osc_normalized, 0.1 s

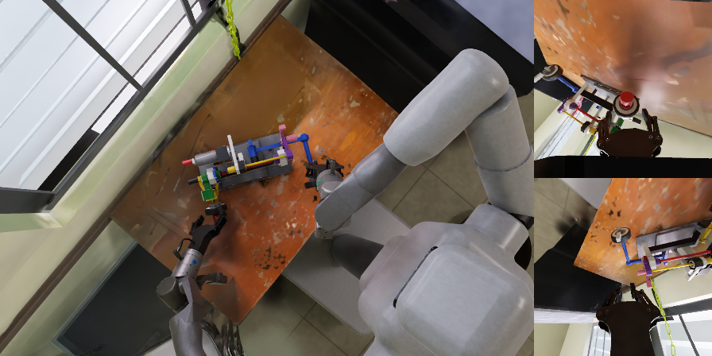R 321 -96 221, 25 -31 -92, 77 64 -1, 24. L 460 186 73, 24 -71 -67, 54 67 -51, 70. Camera 368 78 1330, 3 -6 -100, -78 -62 1

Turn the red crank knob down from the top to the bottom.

[0.000, 0.000, 0.000, 0.000, 0.000, 0.000, 0.33, 0.020, 0.004, 0.051, -0.036, 0.049, 0.085, -0.63]
